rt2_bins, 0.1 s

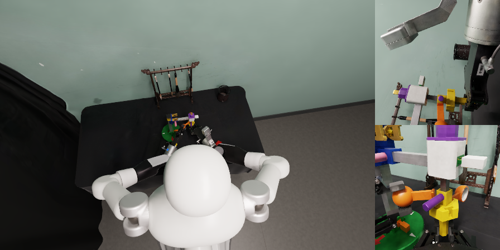R 518 -35 89, 83 56 -3, 56 -83 -3, 14. L 483 19 141, 84 -53 9, 2 -13 -99, 31. Camera -40 21 1267, 43 -2 -90, -10 -99 -2

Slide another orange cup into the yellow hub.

0 128 128 128 128 128 128 255 128 128 127 128 128 128 255
